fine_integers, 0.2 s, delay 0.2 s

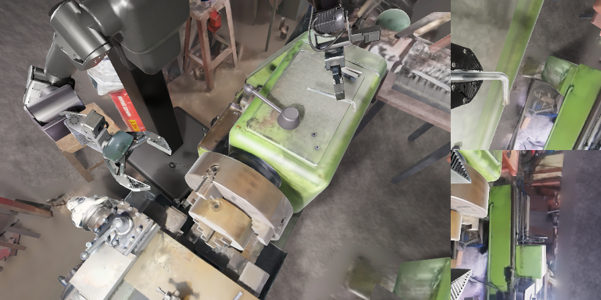R 378 -328 167, 93 27 -23, 28 -96 -1, 103. L 583 272 71, 55 -10 -83, 34 -88 34, 12. Camera 661 -423 833, -28 33 -90, 76 65 0
37773,-32806,16671,-23128,-3189,-18247,10300,58330,27204,7125,27207,6333,7889,1159

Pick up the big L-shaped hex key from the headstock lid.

37556,-32918,16220,-23272,-3244,-18097,10300,60710,21846,9332,24970,6762,7247,0
